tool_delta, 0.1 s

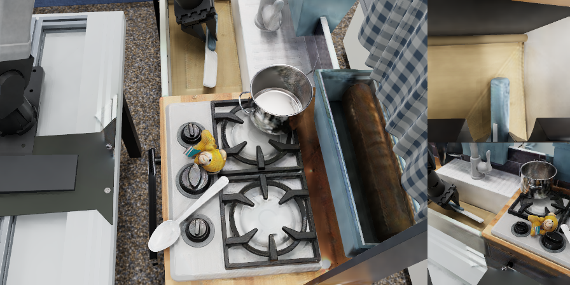R -5 679 599, 34 91 22, 94 -35 0, 20. Camera 745, 1 89 46, 100 -1 0

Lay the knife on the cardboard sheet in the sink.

R508508504500503502481
